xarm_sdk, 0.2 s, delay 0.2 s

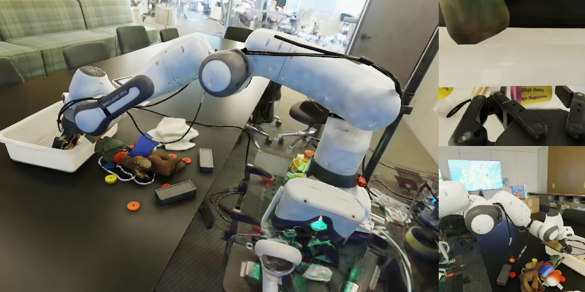R 864 32 29, 41 6 -91, -15 99 0, 74. Camera 182 641 604, 17 -83 -52, -95 -28 14
arm.set_servo_cartesian([863.6, 31.7, 28.9, 179.8, 24.5, -171.7])
arm.set_gripper_position(759)

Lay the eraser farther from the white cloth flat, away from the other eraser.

arm.set_servo_cartesian([861.5, 31.0, 89.4, 179.7, 24.4, -171.8])
arm.set_gripper_position(794)
